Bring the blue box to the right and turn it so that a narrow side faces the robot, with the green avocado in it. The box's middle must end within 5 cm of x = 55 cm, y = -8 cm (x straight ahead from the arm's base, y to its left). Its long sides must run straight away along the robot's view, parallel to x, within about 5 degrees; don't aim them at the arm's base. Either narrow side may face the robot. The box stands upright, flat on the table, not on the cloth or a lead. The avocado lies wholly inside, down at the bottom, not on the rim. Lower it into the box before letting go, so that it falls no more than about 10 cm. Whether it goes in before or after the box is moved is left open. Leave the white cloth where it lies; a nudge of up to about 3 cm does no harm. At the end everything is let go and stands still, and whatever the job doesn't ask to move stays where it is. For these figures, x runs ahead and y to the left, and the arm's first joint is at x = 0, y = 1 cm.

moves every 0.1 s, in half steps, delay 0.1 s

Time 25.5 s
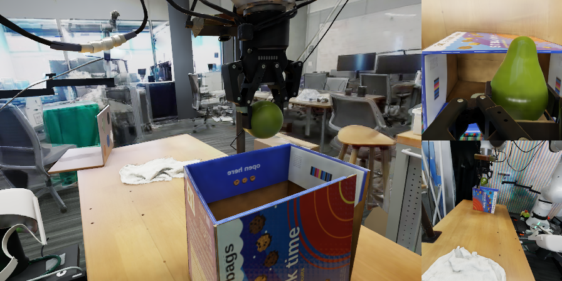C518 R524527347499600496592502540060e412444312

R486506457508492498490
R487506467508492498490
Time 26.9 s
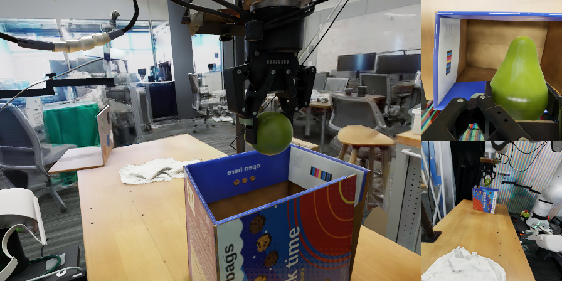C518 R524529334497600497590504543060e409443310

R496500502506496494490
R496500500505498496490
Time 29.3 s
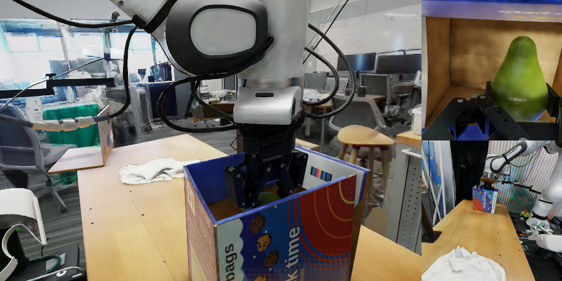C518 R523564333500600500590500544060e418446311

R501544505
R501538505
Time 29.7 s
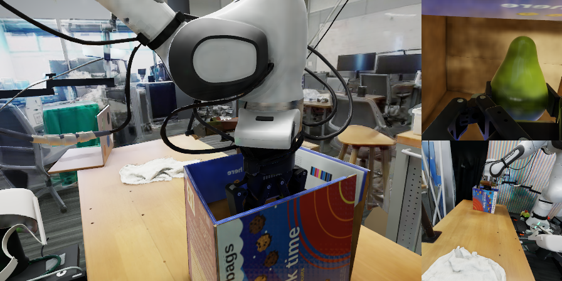C518 R524570333500600501590500544060e421447311

R499528506
R499526506
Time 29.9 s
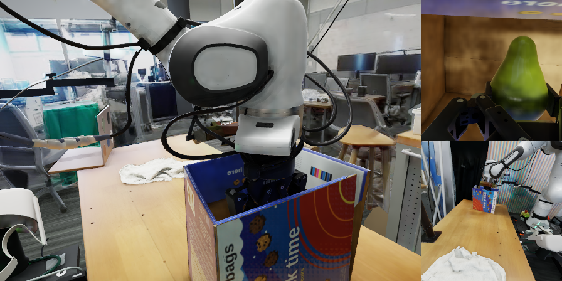C518 R524572333500600501590500544060e422448312

R499526506
R499522506
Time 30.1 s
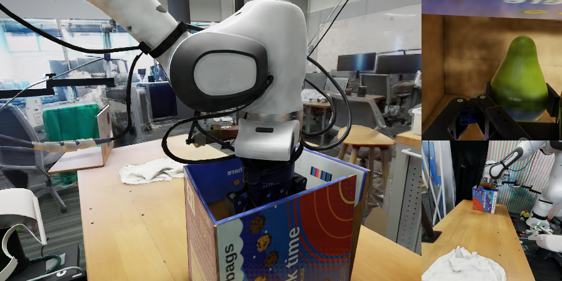C518 R524573333500600501590500544060e423448312

R500518507
R500512507
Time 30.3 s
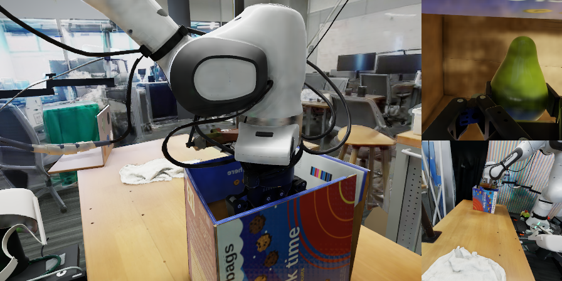C518 R524575333500600501590500543060e423448312

R500508507
R500506507
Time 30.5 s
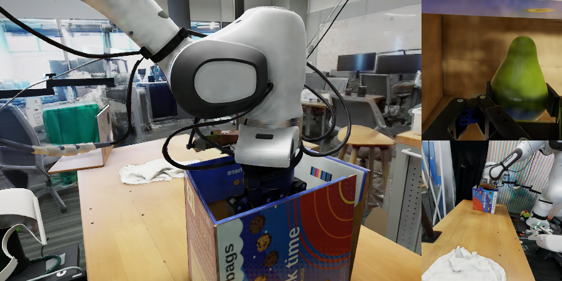C518 R524575333500600501590500543060e423448312

R500506507
R500506504
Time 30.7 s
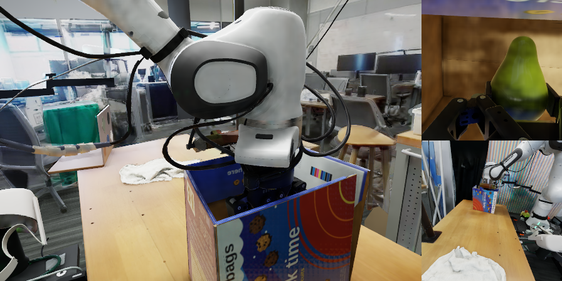C518 R524575334500600501590500544060e424448312

R502504501
R502502497
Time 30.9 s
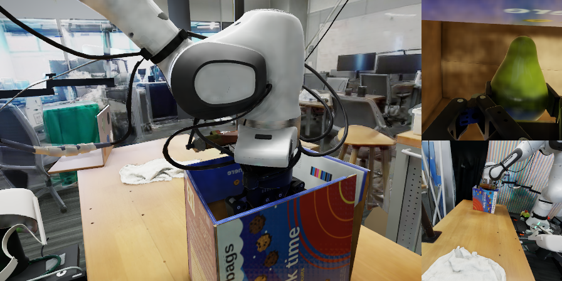C518 R523576335500600501590500544060e424449312

R503500495
R502500497
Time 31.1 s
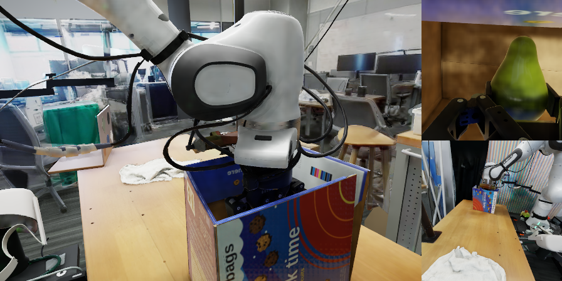C518 R523576334500600500590500544060e424449312

hold
hold
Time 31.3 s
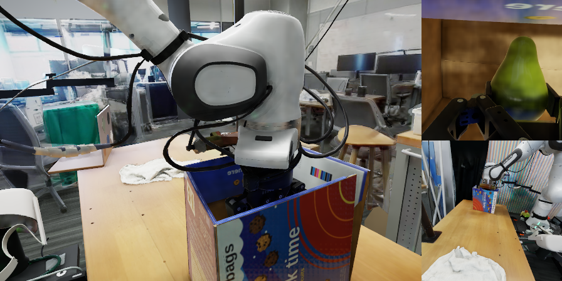C518 R523576334500600500590500544060e424449312

hold
R502498501500500500528
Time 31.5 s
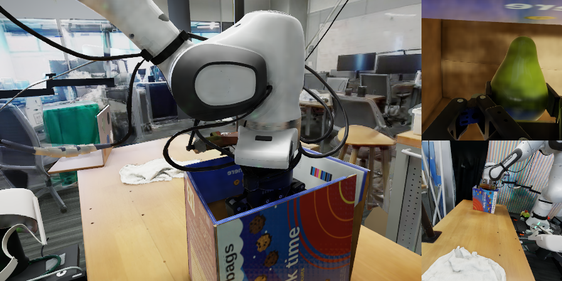C518 R523576334500600500590500544060e424449312

R503498499500500500528
R503498499500500500529
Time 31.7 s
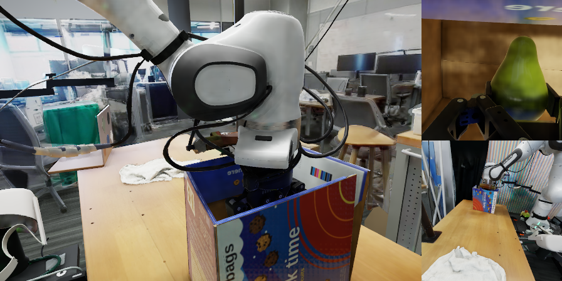C518 R523576334500600500590500544061e424449312

R503498499500500500527
R502500501500500500518
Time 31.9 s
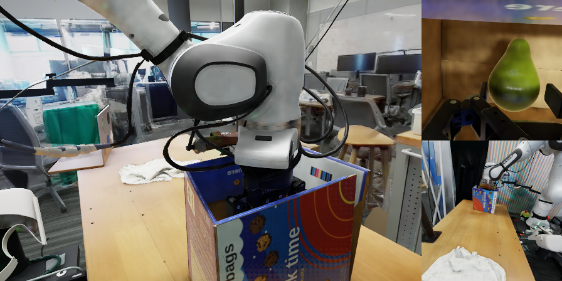C518 R523576334500600500590500544075e424449312

R502500501500500500510
R500500500
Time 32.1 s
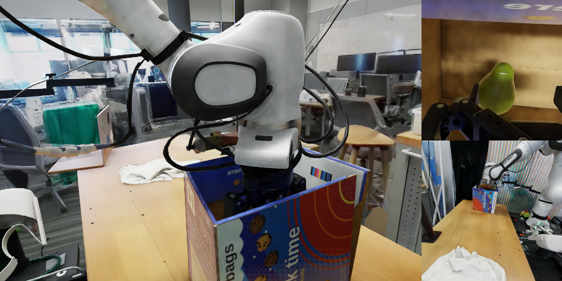C518 R524576334500600500590500544089e424449312

hold
hold
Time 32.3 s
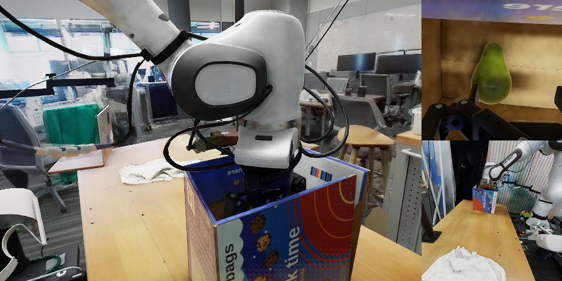C518 R524576334500600500590500544089e424449312

hold
hold
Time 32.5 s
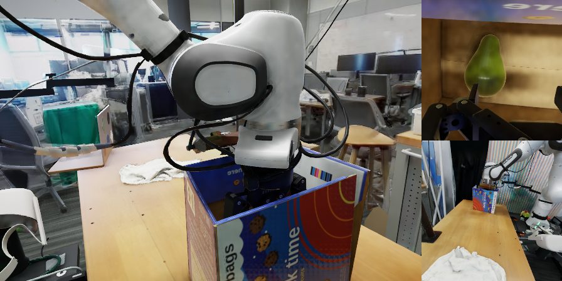C518 R524576334500600500590500544089e424449312

hold
hold
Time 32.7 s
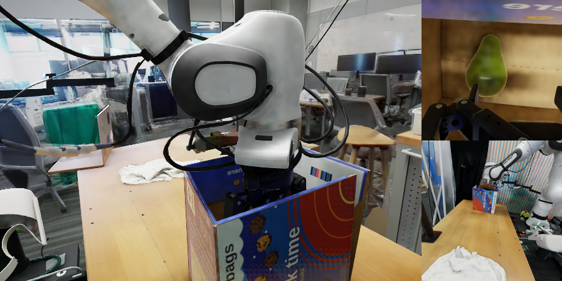C518 R524576334500600500590500544089e424449312

hold
R500470500
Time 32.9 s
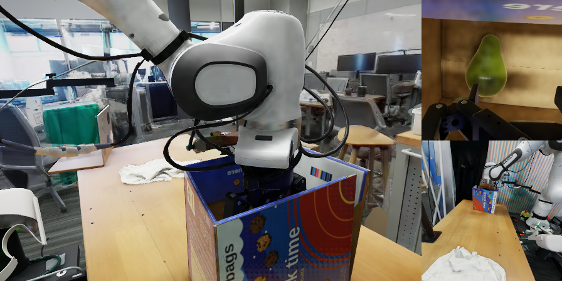C518 R524576334500600500590500544089e424449312

R500438500
R498400499
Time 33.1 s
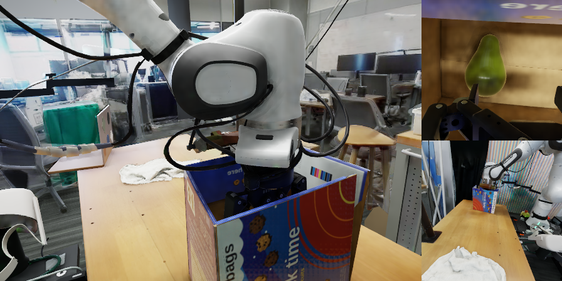C518 R525574334501600501590499544089e423448312

R490370497
R484350495
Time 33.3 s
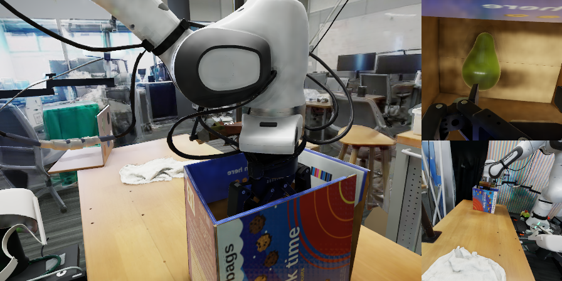C518 R526567335502600501590498544089e421447312

R480346495
R478348494
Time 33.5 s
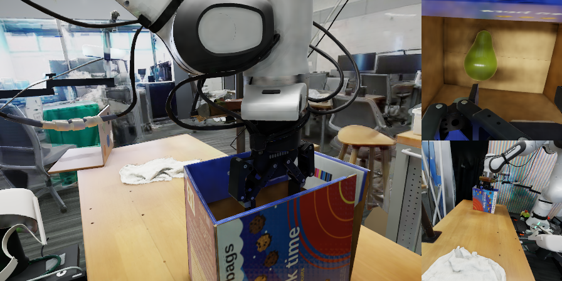C518 R526559335502600501590498544089e418446311

R478354494
R480366495
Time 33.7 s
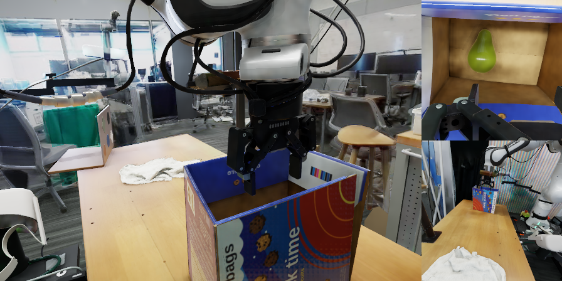C518 R526548335502600501590498544089e413444310

R481376496
R483418497
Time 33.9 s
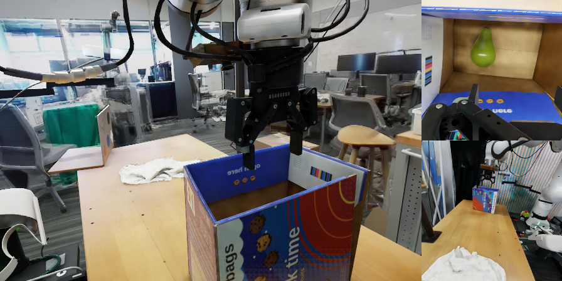C518 R526535334502600501590498544089e409443310

R483454497
R483482497499500506500
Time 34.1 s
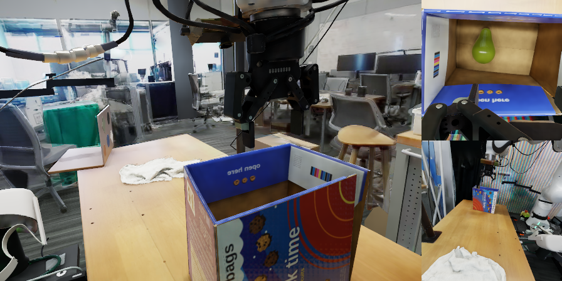C518 R526531334503600501590497544089e408443309

R483496497499500506500
R483498497499500506500
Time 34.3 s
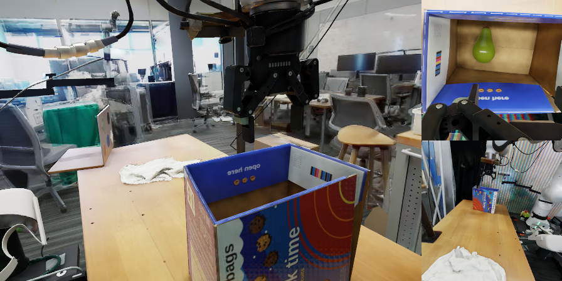C518 R525530334502600501590498544089e408443309

R486498496
R489496498
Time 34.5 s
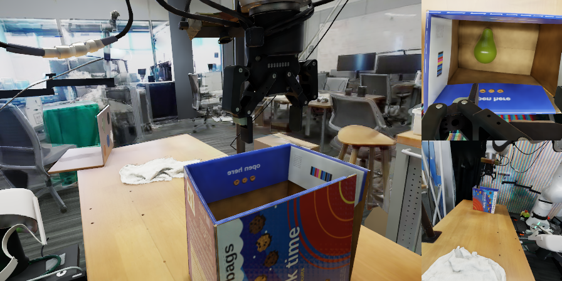C518 R525530334501600501590499544089e408443309

R494496499
R496496500
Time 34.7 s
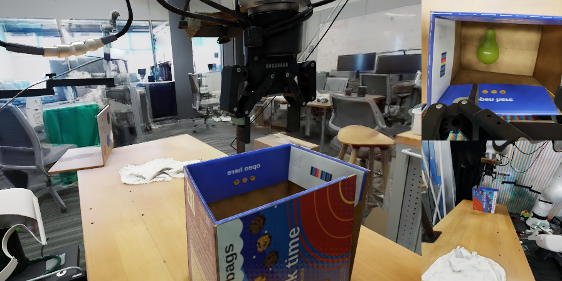C518 R524530334500600500590500544089e408443309

hold
hold
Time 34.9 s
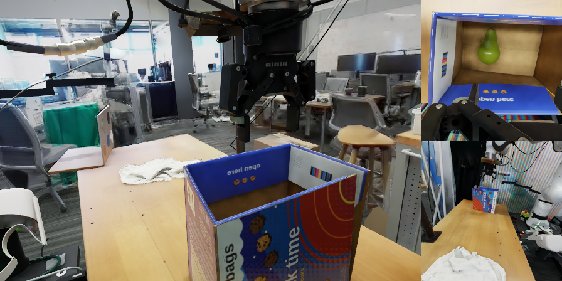C518 R524530334500600500590500544089e408443309

hold
hold
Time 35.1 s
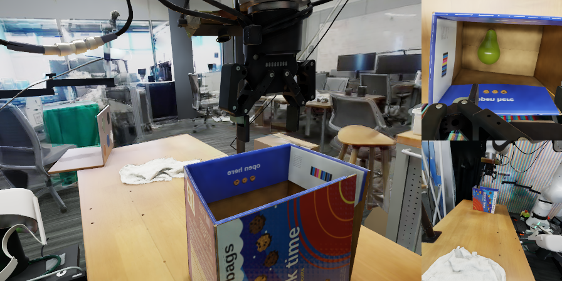C518 R524530334500600500590500544089e408443309

hold
hold
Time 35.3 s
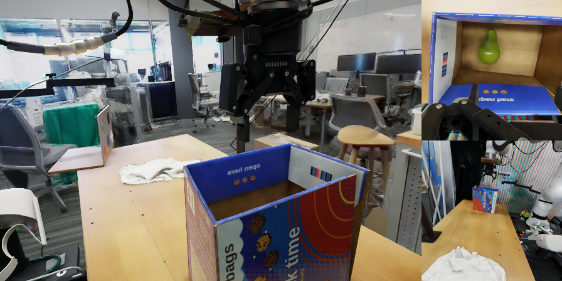C518 R524530334500600500590500544089e408443309

hold
hold
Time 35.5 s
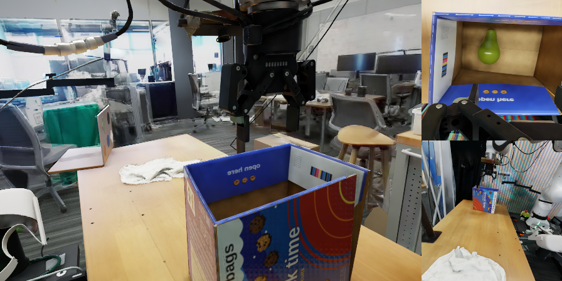C518 R524530334500600500590500544089e408443309

hold
hold
